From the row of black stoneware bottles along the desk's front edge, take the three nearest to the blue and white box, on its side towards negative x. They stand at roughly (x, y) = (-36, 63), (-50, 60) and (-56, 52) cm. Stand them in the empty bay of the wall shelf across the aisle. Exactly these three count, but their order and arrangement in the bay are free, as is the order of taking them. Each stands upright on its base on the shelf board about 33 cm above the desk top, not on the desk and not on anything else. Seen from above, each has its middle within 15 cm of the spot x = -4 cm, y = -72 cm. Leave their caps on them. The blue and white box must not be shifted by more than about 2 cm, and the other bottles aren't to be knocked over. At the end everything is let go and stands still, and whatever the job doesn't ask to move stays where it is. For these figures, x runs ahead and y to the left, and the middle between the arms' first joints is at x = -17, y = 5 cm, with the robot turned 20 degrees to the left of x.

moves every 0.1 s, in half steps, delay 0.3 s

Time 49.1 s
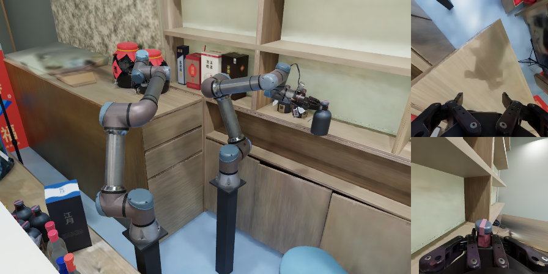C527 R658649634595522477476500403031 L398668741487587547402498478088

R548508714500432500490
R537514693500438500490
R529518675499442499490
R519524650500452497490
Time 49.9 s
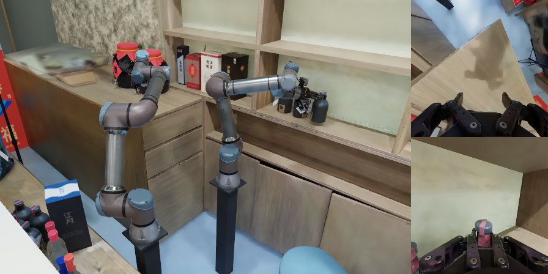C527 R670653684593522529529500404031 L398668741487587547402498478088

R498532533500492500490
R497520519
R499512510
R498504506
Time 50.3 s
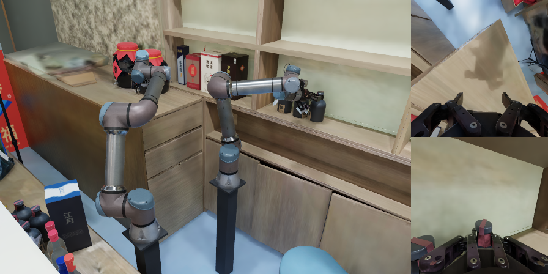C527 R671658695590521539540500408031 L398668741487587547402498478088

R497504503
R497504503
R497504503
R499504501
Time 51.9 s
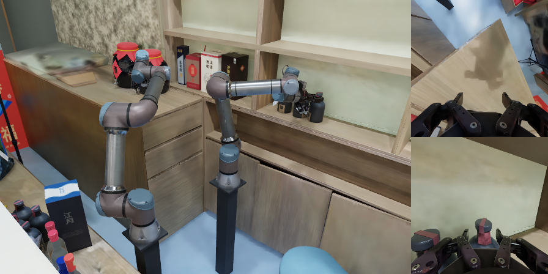C527 R668659695589521540541500409067 L398668741487587547402498478088

R381460453495482512500
R396460461495484509500
R412462467495484509500
R433468476498488506500
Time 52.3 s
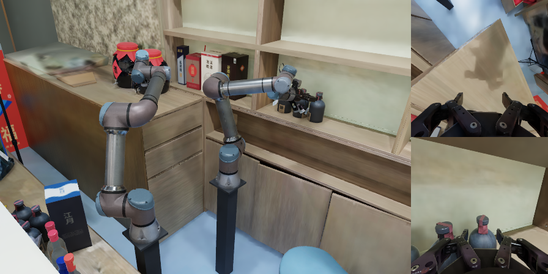C527 R656656689586526544546500411068 L398668741487587547402498478088

R451476483497492503500
R470482489
R481488494
R490494499
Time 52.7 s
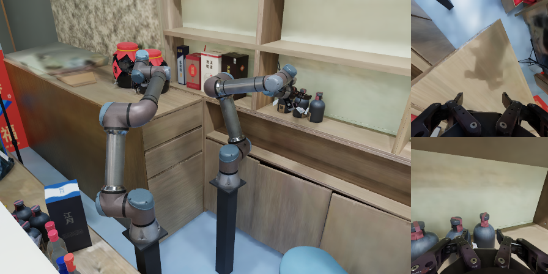C527 R644651684581530549552500414068 L398668741487587547402498478088

R494496500
R496498502
hold
hold
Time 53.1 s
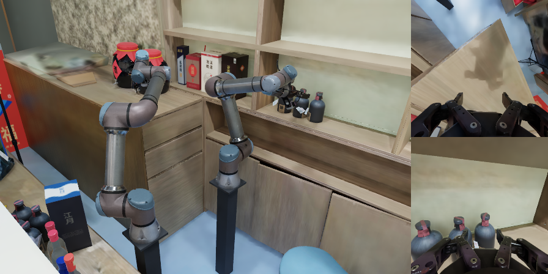C527 R643650684581531550553500415068 L398668741487587547402498478088

hold
hold
hold
hold
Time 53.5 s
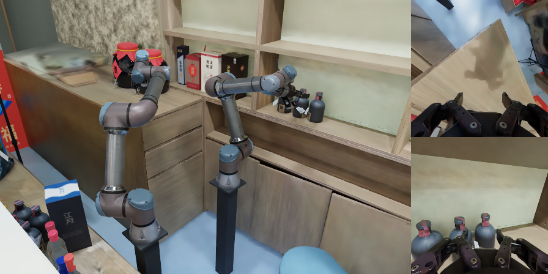C527 R642650684581531550553500415068 L398668741487587547402498478088

hold
hold
hold
hold
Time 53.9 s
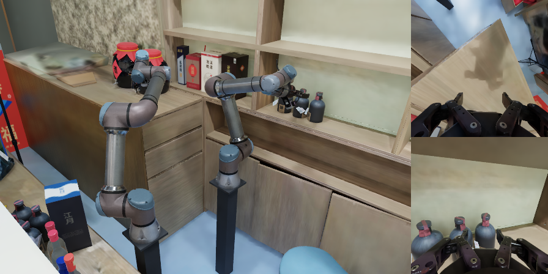C527 R642650684581531550553500415068 L398668741487587547402498478088

hold
hold
hold
hold
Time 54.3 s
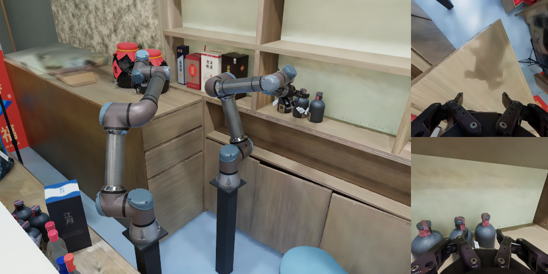C527 R642650684581530550553500415068 L398668741487587547402498478088

hold
hold
hold
hold
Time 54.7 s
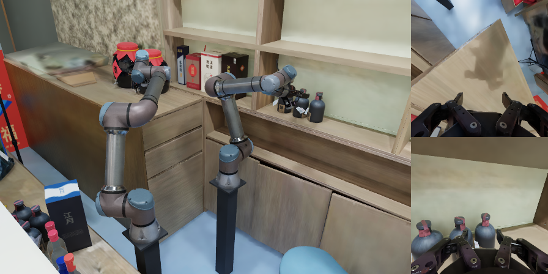C527 R642650684581531550553500415068 L398668741487587547402498478088

done
